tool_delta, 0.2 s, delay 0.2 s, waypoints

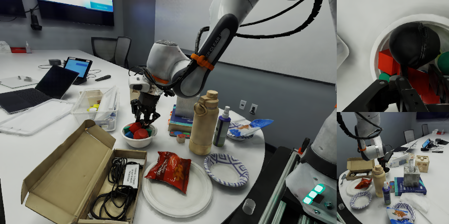R -92 357 601, -26 96 11, 83 28 -47, 32. Camera 444, 3 44 90, 100 -8 0

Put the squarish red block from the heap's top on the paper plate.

R486506457492502507468
